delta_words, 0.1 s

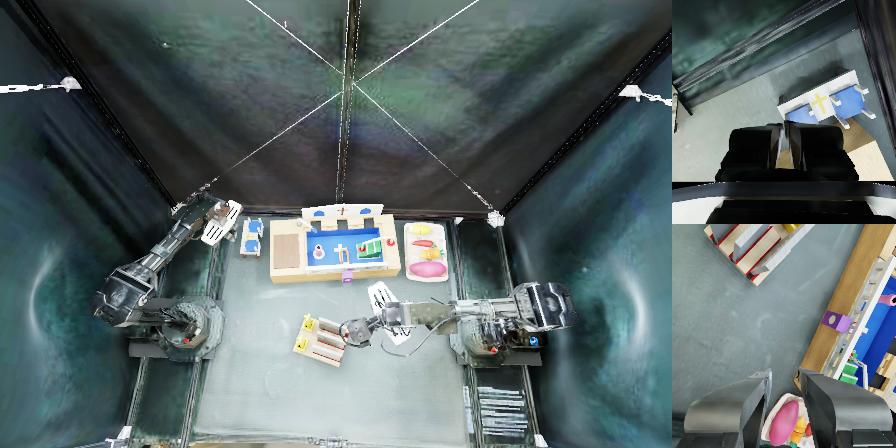R 142 988 213, -17 96 24, -45 -29 84, 19. L -302 1094 464, 1 100 0, 46 0 89, 0. Camera 1249, 2 90 43, 100 -3 0

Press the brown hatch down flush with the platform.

R down 2 near 7 ccw 2 tipright 1 open 40 L left 2 down 1 near 2 tipaway 0 open 41
